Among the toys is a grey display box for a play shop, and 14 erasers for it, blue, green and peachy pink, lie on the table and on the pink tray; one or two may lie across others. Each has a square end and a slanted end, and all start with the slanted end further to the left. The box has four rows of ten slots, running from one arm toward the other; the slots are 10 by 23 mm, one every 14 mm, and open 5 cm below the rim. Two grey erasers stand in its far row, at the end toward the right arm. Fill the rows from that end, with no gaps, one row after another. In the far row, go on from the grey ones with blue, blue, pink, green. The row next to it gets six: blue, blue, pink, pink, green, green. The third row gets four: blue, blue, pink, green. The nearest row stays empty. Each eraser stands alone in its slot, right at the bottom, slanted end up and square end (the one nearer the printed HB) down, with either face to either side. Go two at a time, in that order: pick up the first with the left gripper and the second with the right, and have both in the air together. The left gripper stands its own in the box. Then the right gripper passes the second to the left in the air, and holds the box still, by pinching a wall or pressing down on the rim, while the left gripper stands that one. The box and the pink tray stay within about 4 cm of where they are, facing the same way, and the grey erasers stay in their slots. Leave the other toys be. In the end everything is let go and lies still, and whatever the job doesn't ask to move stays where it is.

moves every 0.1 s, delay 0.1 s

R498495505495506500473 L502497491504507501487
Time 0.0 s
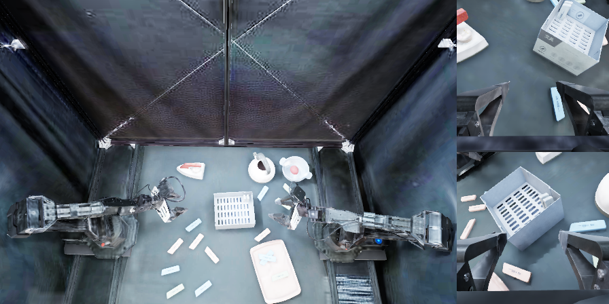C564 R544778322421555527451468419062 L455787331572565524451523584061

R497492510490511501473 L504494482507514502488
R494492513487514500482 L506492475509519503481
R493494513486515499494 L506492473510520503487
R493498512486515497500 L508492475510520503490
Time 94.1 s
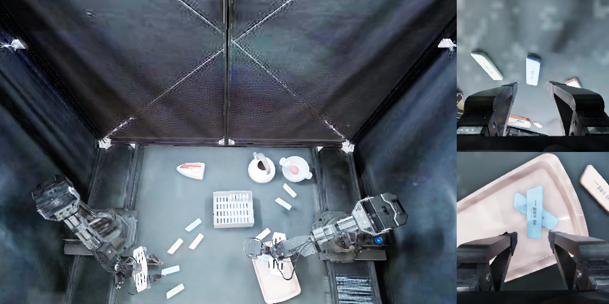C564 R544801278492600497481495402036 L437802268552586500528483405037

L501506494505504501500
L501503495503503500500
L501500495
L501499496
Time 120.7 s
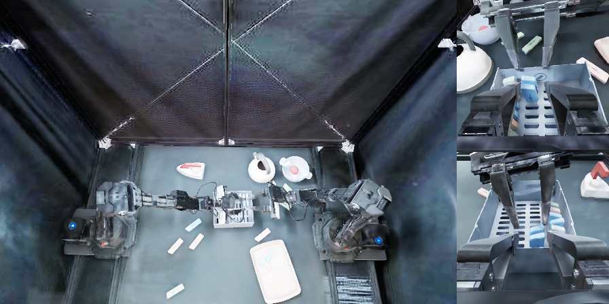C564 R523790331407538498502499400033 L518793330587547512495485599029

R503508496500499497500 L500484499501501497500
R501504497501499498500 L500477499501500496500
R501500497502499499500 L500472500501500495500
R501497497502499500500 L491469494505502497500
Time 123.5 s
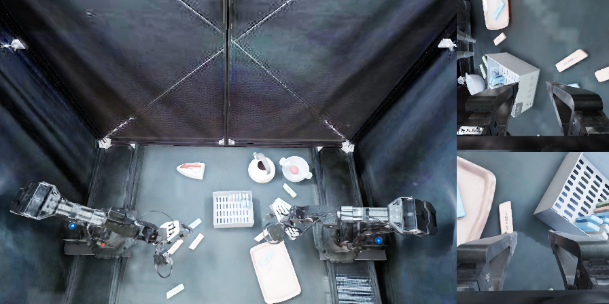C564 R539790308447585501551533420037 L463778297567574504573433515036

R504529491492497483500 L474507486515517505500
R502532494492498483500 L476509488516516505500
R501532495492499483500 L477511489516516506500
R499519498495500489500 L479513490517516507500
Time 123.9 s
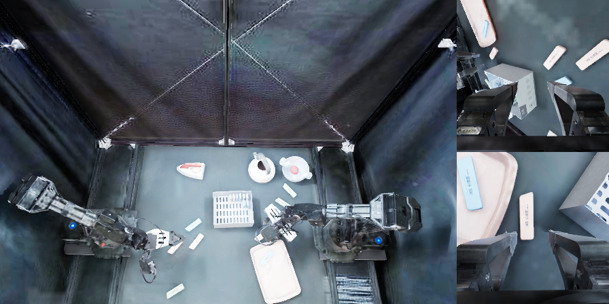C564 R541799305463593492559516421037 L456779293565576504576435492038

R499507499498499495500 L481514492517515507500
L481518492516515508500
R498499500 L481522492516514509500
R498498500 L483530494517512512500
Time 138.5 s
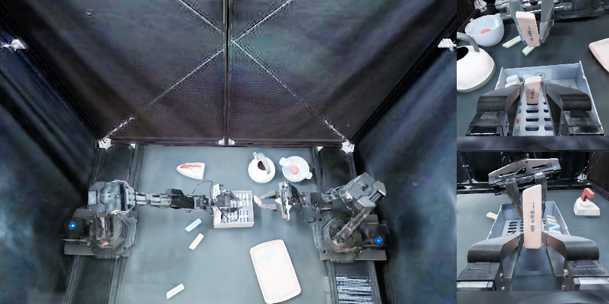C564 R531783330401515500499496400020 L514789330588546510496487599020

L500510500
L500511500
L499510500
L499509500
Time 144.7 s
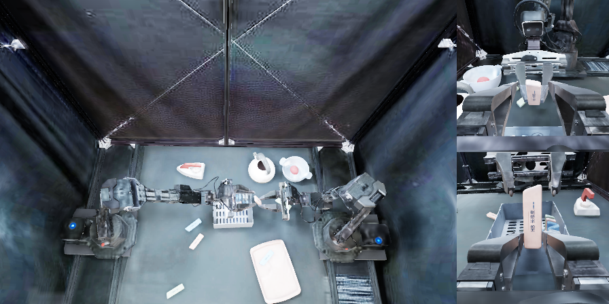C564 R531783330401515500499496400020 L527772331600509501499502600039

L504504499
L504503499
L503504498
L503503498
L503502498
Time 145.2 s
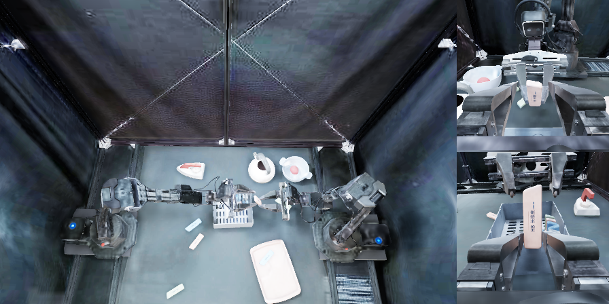C564 R531783330401515500499496400020 L528773331600509501498502600039

L502501499
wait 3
L500501499
L500500499500501500500
L500501498499501500494
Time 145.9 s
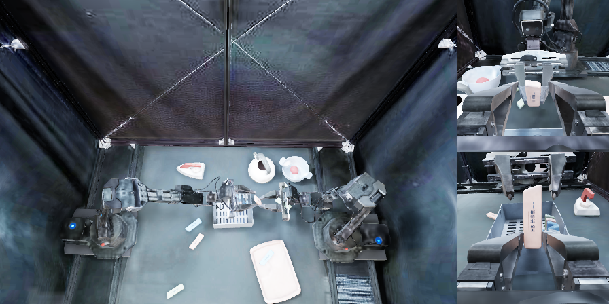C564 R531783330401515500499496400020 L529773330600509501499501600040

L500500498499501500494
hold
hold
L500500500499500500465
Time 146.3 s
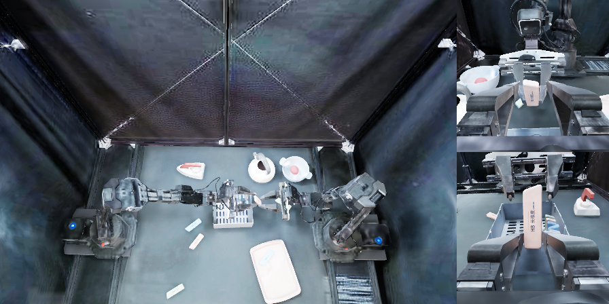C564 R531783330401515500499496400020 L529773330600509500500501600034

L500500501499500500465
L500500500499500500480
L500500499499500500481
L500501499500500500481
L500500499500500500481
R500500500500500500514
R500500500500500500514
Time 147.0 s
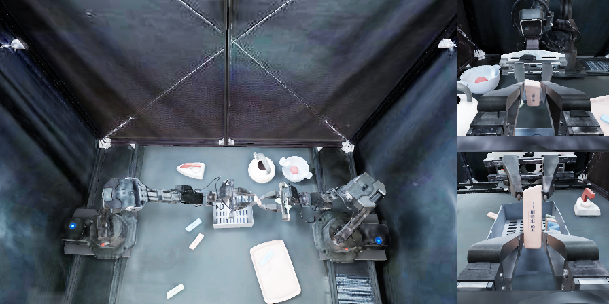C564 R531783330401515500500496400021 L529773330600509500500502600019

R501500500500500500511
hold
hold
hold
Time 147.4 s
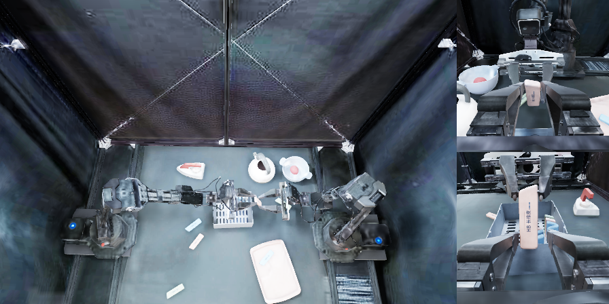C564 R531783330401515500499496400032 L529773329600509500500502600019

hold
R501501499 L493498501
R502501499500501499500 L486495501
R504503499 L477494499502498504490
R504504500499501498500 L473492499505496507490
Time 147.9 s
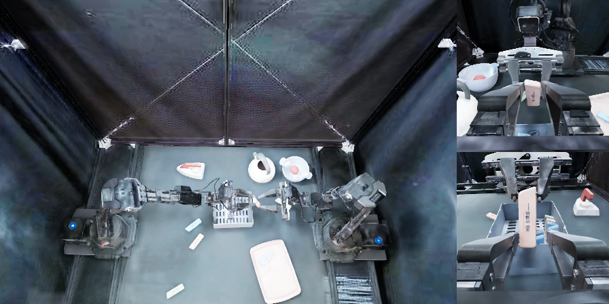C564 R532783330401515500499496400032 L526774329599511500500502600019

R495505500500499493500 L467494497508495512490
R485507498501496487500 L462496494510495515490
R478507498503495483500 L461498492510496516490
R475507498504496483500 L461502493508497516490
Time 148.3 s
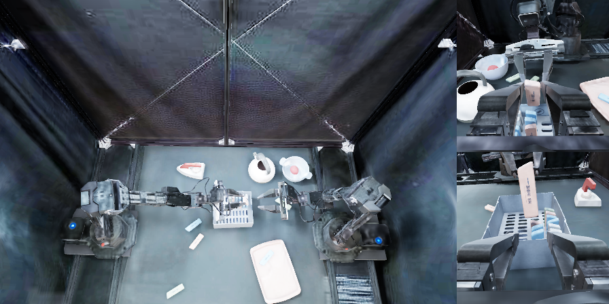C564 R530786330403525499500495400032 L515771329597524508494491599019

R481507499504497487500 L473513497505498514490
R485507499503498491500 L485521500502498511490
R491507501502499496500 L495527502500499508490
R493506500 L500528503499499507490
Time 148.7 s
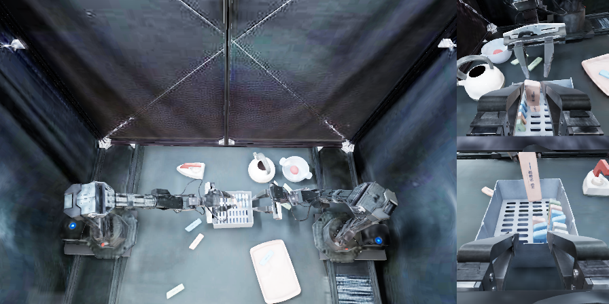C564 R524789329408540497502498400032 L508774328592537512494484598019

R495505501 L501525502499500506490
R497507500 L503519503499500504490
R498508500 L505514503500500503490
R498509500 L505513503
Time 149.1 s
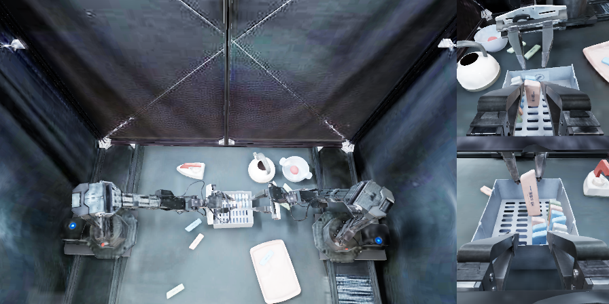C564 R523790330408539497503499400032 L508782328590543511495485599019

R499509499 L504509504
R500509499 L503508504500499501490
R500508499 L503506504
R500508498 L504508503500500502490
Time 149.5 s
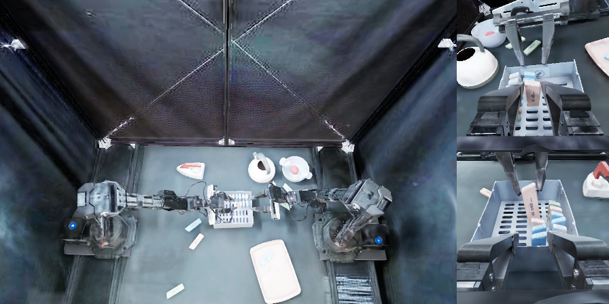C564 R523790330407538497502498400033 L509786328589544512494485599019

R500508499 L504508503
R500508499 L503506504
R501508499 L501504504
R501508499501500497500 L501501504
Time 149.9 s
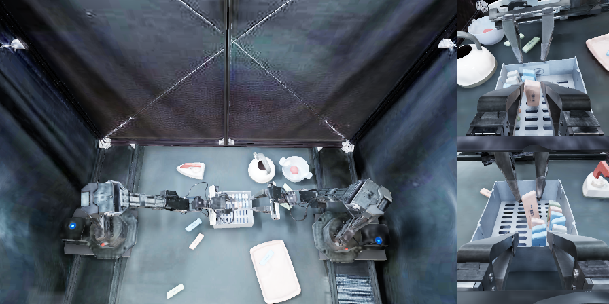C564 R523790330407538497502498400033 L510788328588546511495484599019

R501508499 L501500504
R501508499 L501500504
R501508498 L501500504
R501508498 L500500504
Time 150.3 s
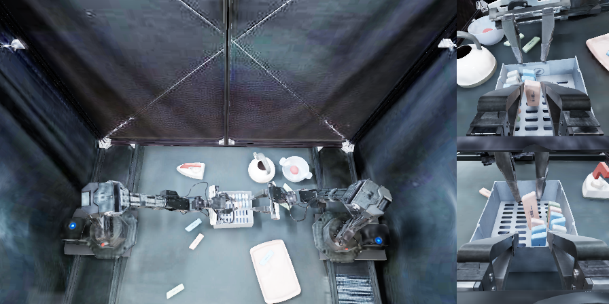C564 R523790330407538498502499400033 L510788329588546511495484599019

R501508498500499497500 L500500502
R501508499
R501508499
R501508499
R502508499
R502508499
R501508499
R501507499 L501501500
R502508499 L502502500500500499490
R502508499 L502502500
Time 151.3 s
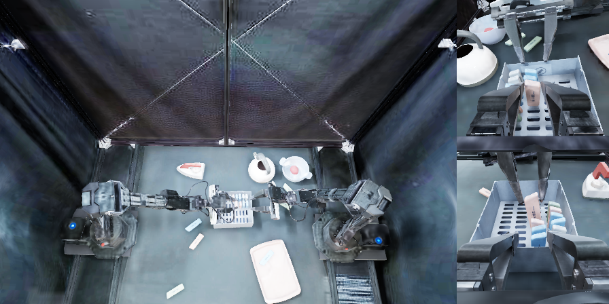C564 R522790330407538498502499400033 L510788329588546512495485599019

R501508499 L501504500
R502508499 L500504499
R502508499 L499504499
R501508499 L499504499500500501490
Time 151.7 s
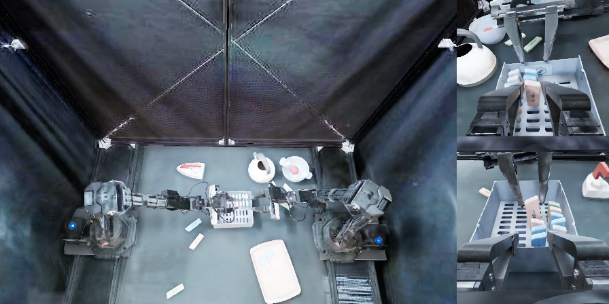C564 R522790330407538498502499400033 L511789330589545512494485599019

R502508499 L498505499
R501507498 L499506499
R502508499 L499507499
R501508499 L499506499
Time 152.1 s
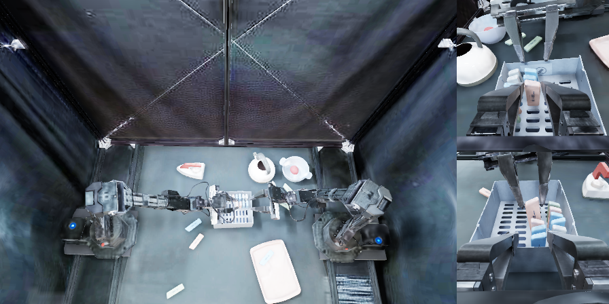C564 R522790330407538498502499400033 L511790330589545512494486599019

R502508499 L499505499
R502508499 L499505499
R502508499 L499505499
R502508499 L499505499
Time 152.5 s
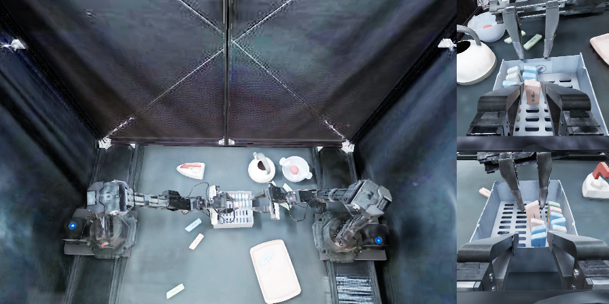C564 R522790330407538498502499400033 L511791330588545512494486599019

R502508498 L499505499
R502508499 L499503499
R502508499 L499502499
R502508499 L499502498
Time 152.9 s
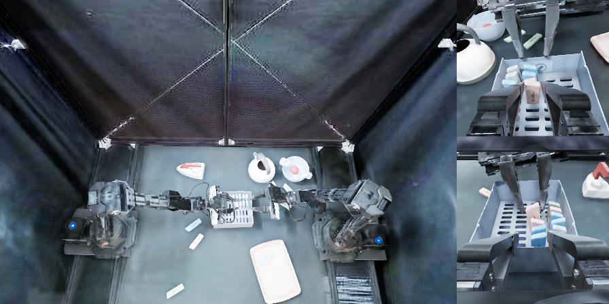C564 R522790330407538498502499400033 L511792330588545512494486599019

R502508499 L499502498
R502508498
R502508499 L499502499
R502508499
R501508499
R502508498
R502508499
R502508498 L499502499
R501508499
R501507499
R502508498
R501507499
R502508499
R501508499
R501508499
R502508499
R502508499
R502508499
R502508499
R502508499 L499500500501500501514
R502507499 L500500499500500501510
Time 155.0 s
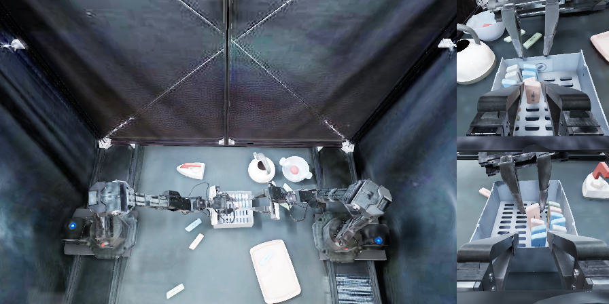C564 R522790330407538498502499400033 L511792330588545512494485599020

R502508499 L500500501500500500507
R501508499 L501497500
R502508499 L502498500
R502508499
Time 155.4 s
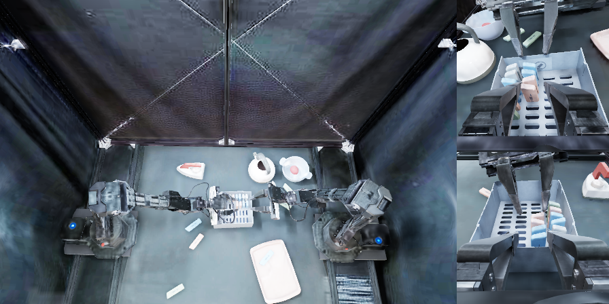C564 R522790330407538498502499400033 L510793330588546512495484599028

R502508499 L501490500500500498500
R502508499 L500484501500500497500
R501504499501500498500 L500477500501500496500
R500501499501499499500 L500473500501500495500
R499496500502499500500 L491478489505504499500
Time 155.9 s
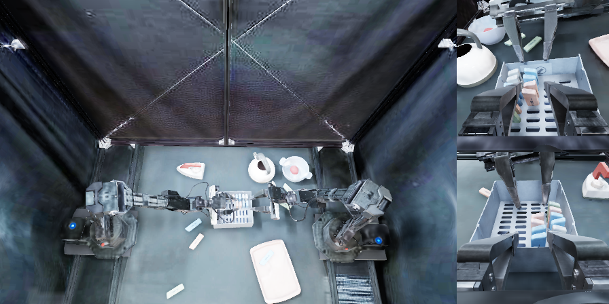C564 R522790330408538498502499400033 L511789330589544512494484599028

R500492500503500501500 L483482478508508503500
R500485499503500503500 L477488468511512507506
R501480499504500505500 L476492464512514509505
R501483498503500504500 L482495474509510506500
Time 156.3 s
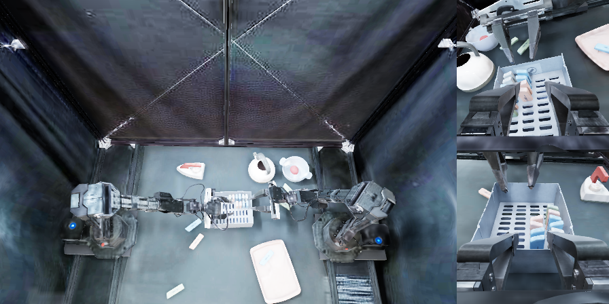C564 R523788330407537499502503400033 L505784322588547508505475597032

R512485503504506501500 L482498476510511507500
R524486508506512497500 L479500473512513508500
R531493512506516493500 L476502469514515510500
R533500514504518491500 L476504467514516510500
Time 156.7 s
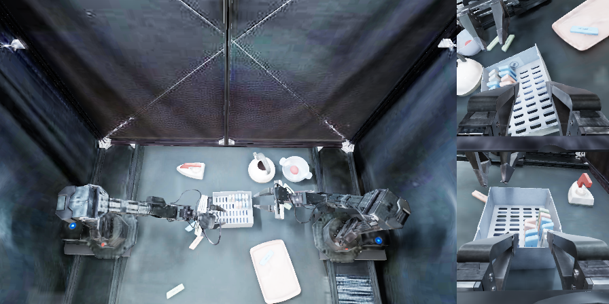C564 R528783332408538510493509401033 L498784313584555502522464591033

R534507513501518489500 L476505468514516509500
R535509512500518488500 L476505470514516509500
R536512512498519488500 L477504470513516508500
R535512512496518489500 L477505470514517508500
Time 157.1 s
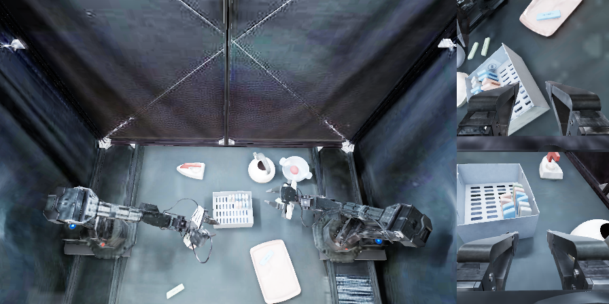C564 R541785337419550531473514405033 L489786302577564496543453577033

R535513511494518489505 L478505472514517507500
R535513511493518489505 L477506473514517508500
R533512511491518489500 L478506473514517507500
R532511511491518490500 L478505473513517507500
